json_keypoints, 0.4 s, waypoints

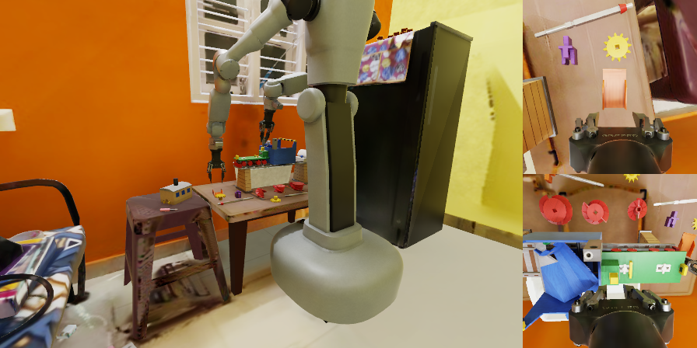R 384 97 288, 26 3 -96, 1 100 3, 28. L 425 384 69, -2 3 -100, 20 98 3, 59. Camera -814 885 450, 81 -53 -25, -54 -84 1
{"right": {"points": [352.6, 94.3, 403.6, 383.7, 73.7, 287.1, 384.1, 121.2, 288.5]}, "left": {"points": [427.4, 380.7, 189.4, 433.0, 423.2, 70.5, 416.8, 345.5, 68.4]}}

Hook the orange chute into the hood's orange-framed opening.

{"right": {"points": [352.5, 94.2, 403.5, 383.6, 73.3, 287.0, 384.0, 121.5, 288.4]}, "left": {"points": [426.5, 380.6, 180.4, 433.1, 427.5, 61.6, 415.2, 341.0, 59.3]}}
